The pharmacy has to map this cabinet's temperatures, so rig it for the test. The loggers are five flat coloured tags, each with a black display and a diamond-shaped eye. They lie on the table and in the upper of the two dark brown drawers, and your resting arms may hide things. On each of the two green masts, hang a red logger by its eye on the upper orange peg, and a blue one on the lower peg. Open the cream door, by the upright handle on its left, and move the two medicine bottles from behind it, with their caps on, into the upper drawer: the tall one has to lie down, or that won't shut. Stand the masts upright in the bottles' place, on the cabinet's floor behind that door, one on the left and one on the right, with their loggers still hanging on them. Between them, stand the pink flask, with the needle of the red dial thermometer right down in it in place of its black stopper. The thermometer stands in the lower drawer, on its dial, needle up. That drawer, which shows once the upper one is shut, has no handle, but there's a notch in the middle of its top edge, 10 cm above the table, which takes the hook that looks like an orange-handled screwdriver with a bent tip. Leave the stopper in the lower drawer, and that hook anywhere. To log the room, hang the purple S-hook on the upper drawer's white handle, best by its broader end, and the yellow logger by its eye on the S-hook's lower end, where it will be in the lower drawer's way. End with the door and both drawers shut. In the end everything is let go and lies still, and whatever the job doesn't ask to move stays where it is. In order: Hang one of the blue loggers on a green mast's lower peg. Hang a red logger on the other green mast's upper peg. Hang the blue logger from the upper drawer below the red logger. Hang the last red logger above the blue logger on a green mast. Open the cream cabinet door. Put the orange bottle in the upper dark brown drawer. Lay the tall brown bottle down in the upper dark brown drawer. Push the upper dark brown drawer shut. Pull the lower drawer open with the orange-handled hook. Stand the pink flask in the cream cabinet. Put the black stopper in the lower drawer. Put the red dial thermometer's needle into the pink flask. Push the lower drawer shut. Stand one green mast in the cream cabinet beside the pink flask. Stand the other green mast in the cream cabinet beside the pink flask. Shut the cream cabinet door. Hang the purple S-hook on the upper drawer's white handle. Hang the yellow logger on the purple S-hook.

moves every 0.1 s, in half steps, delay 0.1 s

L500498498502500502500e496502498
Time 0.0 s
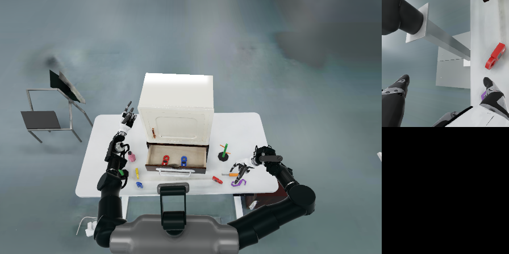C555 R561778363451568445492559580096e605700310 L421737452548430553470544585095e412742339

L501494490503502510500e486504491
L499490480507506522500e471508482
L494486470510508533500e457510474
L494482460512508541500e448512465
L497482448515508549500e440512457
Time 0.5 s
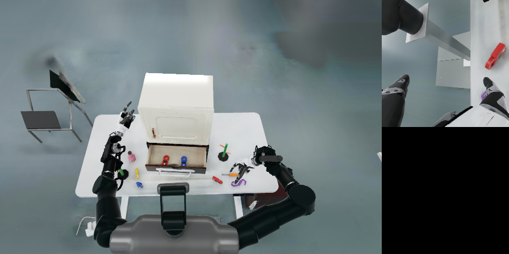C555 R561778363451568445492559580096e605700310 L423735448563438547467533588095e406743335

L499486438517510557500e437510450
L504490432517510561500e437504446
L506494426519510563500e437500442
L510502424518510565500e443494443
L512506429517508561500e449490445
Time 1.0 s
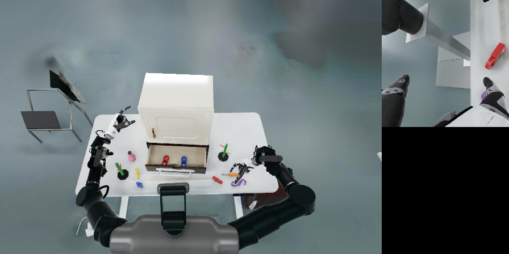C555 R561778363451568445492559580096e605700310 L426733431592475532467500594095e392745323

L514508435515508555500e457488452
L513512445513508547500e466486460
L508510458510506535500e474488468
L505506474505504520500e485492481
L501502488502502508500e492496492
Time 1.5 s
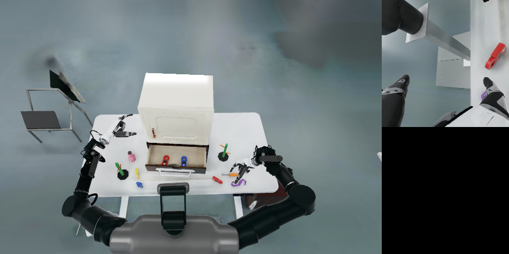C555 R561778363451568445492559580096e605700310 L429735417596511525478477595095e383742313

L500502496
hold
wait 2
L501514490500500506500e494500492
L502550468495504522500e485496473
L504598434490508541500e475492451
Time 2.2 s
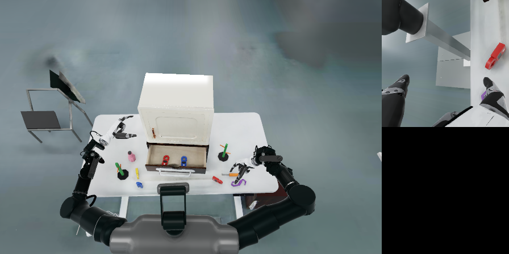C555 R561778363451568445492559580096e605700310 L430738415596517524481476595095e381741310

L505636402485514555500e466484430
L505656372481520561500e464472422
L504656350478526563500e466462422
L503642340477530559500e472454428
L502616348479530549500e479452443
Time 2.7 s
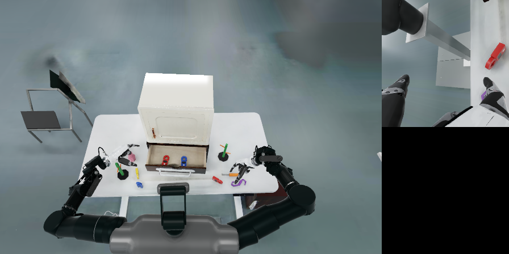C555 R561778363451568445492559580096e605700310 L432773385576565503509486599095e374736294

L503584372484528535500e484458459
L503548418489518519500e491472475
L500518466494506508500e497488490
L498504492
hold
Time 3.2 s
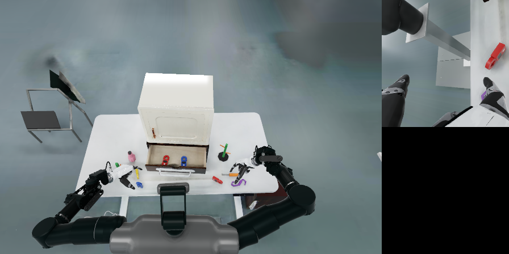C555 R561778363451568445492559580096e605700310 L432788363559579484526500597095e371729286

hold
hold
L500504500500500500463
L500508500500500500463
L500518500500500500462
L500526500500500500478
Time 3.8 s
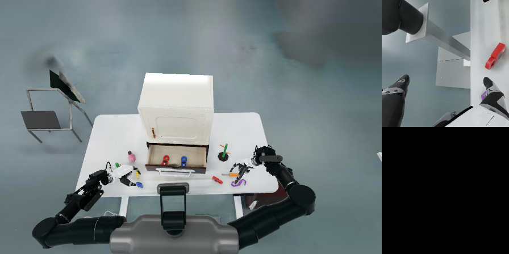C555 R561778363451568445492559580096e605700310 L432789363559579484526500596051e371729286

L502528500500500500492
L502530502
L502538502
L502544502
L502554500
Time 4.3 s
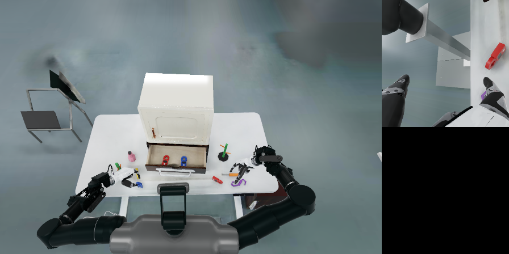C555 R561778363451568445492559580096e605700310 L432798363558580484527500596034e372734286

L502560500
L502560500500498498500
L502556500
L502542500
L502528502
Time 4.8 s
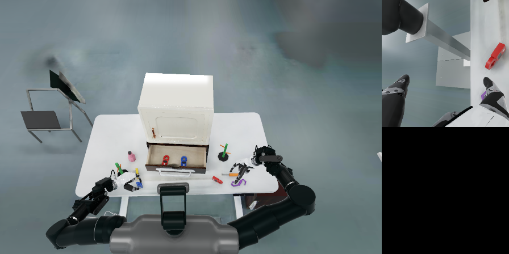C555 R561778363451568445492559580096e605700310 L431812362558580484526500597034e376742287

L502514502502500498467
L504504502500500498467
L502502500500500500491
L502502500500500500491
L502502500500500500491
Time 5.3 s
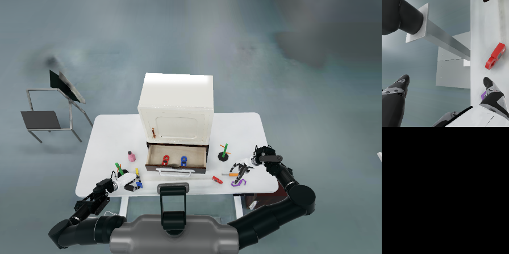C555 R561778363451568445492559580096e605700310 L431815363559579485526499597013e377744287

L502492500
L502484500
L500466500
L498452500
L498442500
L498440500
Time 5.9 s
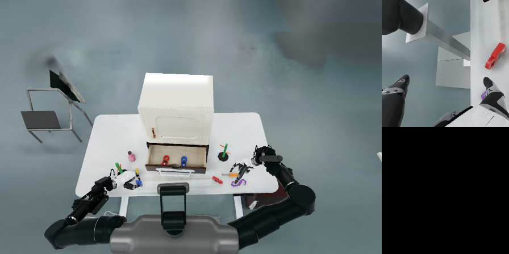C555 R561778363451568445492559580096e605700310 L432807363559579485525499597013e375740286

L498438500
L498438500
L498438498
L498438498
L498442500
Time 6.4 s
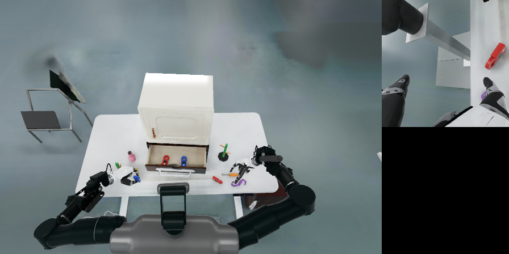C555 R561778363451568445492559580096e605700310 L432790363560579485525499597013e371730285

L498446500
L498462500
L498476498
L498490498
hold
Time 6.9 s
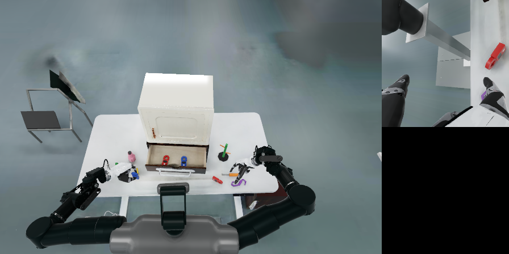C555 R561778363451568445492559580096e605700310 L432780363559579485526499597013e369722285

hold
hold
L488492529508496502491e502512502
L455472596528484508491e507540512
L419442662547468511491e517570527
L404420683552460509491e526584541
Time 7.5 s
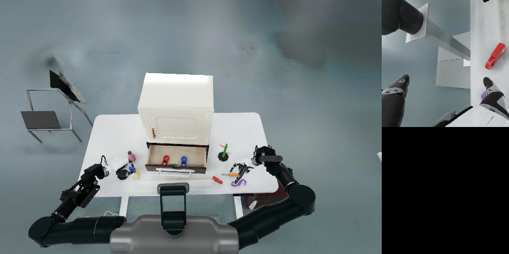C555 R561778363451568445492559580096e605700310 L424776375555583500519488598013e370726287

L411420655544462502491e531576550
L442444599528474498491e524552539
L480476543510488497491e513524521
L499494510
hold
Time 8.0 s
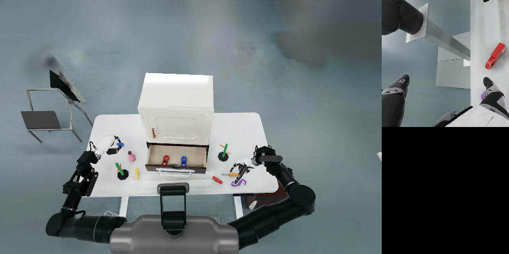C555 R561778363451568445492559580096e605700310 L409764402549581533497464593013e375739294

hold
hold
L490522507498496502491e504506504
L465584518493488510491e511520511
L445652521487482519491e521536517
L448688507483486525491e529544522
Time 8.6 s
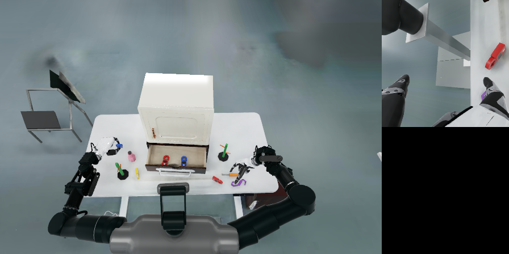C555 R561778363451568445492559580096e605700310 L403775404542585533494466594013e376742296

L464674494485492525491e529540522
L485618489491498518491e521526515
L498548496496500508491e510512507
L500508500
hold
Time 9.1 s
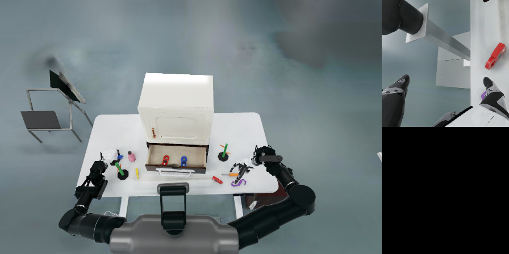C555 R561778363451568445492559580096e605700310 L396805403526593527494474596013e381749299

hold
hold
L502500496504506498491
L505500490506510498491
L499508478510516499491
L502508470514524497491
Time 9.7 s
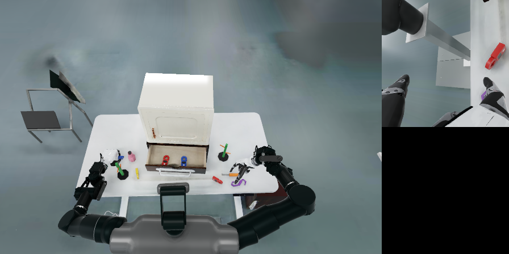C555 R561778363451568445492559580096e605700310 L398804402529591529499470595013e381748298

L498514464510518499491
L496512466506512500491
L500512468502508500491
L498510470
L502508470
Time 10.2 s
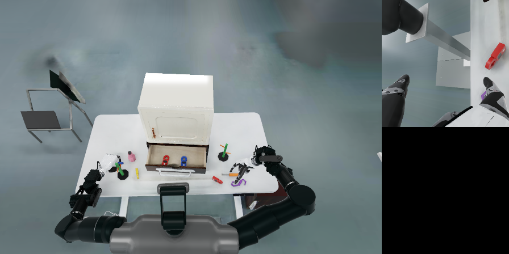C555 R561778363451568445492559580096e605700310 L399807394535588531511463592013e380748292

L502508472
L501506480
L501504488
L498500494500500500518
L498500498500500500518
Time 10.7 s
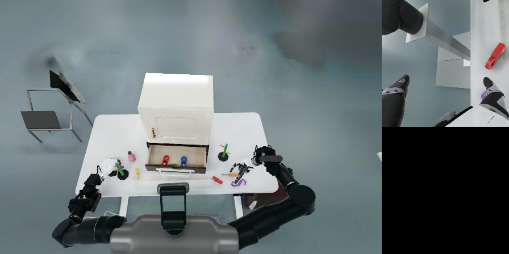C555 R561778363451568445492559580096e605700310 L400808390535588531511463592013e379747289

L498498500502500500511
L500500500502500500505
hold
hold
hold
